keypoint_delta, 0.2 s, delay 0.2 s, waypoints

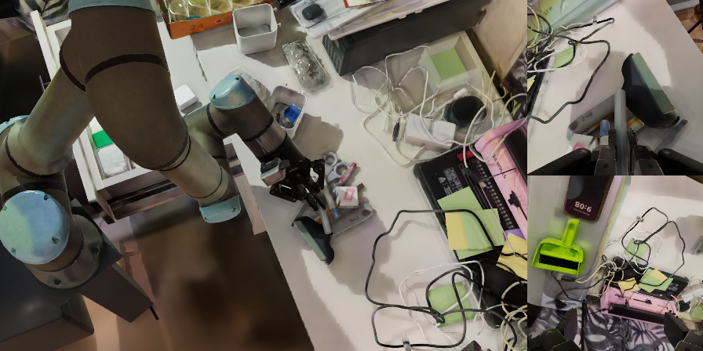R 326 938 26, 35 88 32, -65 -1 76, 88. L 110 1337 388, 57 65 -51, -82 52 -26, 13. Camera 1371, 0 95 32, 100 0 0

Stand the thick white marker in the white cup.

L492414515506526556486538544
